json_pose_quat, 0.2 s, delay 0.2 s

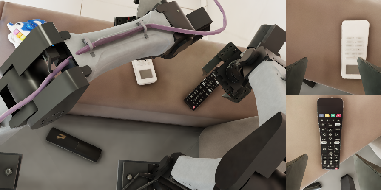R 273 -372 244, 30 -27 -92, -67 -74 0, 81. L 329 -115 257, 52 22 -82, 30 -95 -7, 87. Camera 11 15 868, 29 -25 -92, 5 -96 27
{"right": {"position": [0.273, -0.372, 0.244], "rotation": [0.072, 0.914, -0.351, 0.191], "gripper": 0.081}, "left": {"position": [0.329, -0.115, 0.257], "rotation": [0.076, -0.945, -0.137, -0.286], "gripper": 0.087}}

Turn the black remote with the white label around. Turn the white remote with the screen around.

{"right": {"gripper": 0.080}, "left": {"position": [0.338, -0.146, 0.251], "rotation": [0.062, -0.933, -0.153, -0.321]}}
